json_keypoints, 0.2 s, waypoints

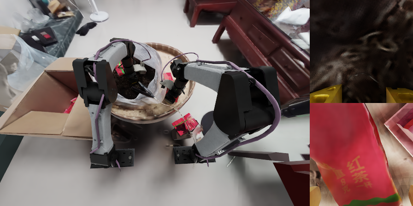R 335 -133 457, 2 6 -100, 79 -61 -2, 81. L 473 133 467, 3 -1 -100, -93 -38 -3, 36. Camera 49 8 981, 42 -4 -91, -4 -100 2
{"right": {"points": [332.2, -139.5, 576.9, 295.0, -101.6, 458.0, 375.1, -163.9, 456.4]}, "left": {"points": [469.0, 133.4, 587.0, 447.1, 122.1, 466.2, 499.1, 143.4, 467.9]}}

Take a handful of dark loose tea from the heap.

{"right": {"points": [333.9, -139.4, 569.8, 299.2, -100.5, 450.7, 377.1, -163.4, 449.5]}, "left": {"points": [470.7, 133.5, 570.9, 447.6, 123.2, 450.4, 498.4, 144.0, 451.4]}}
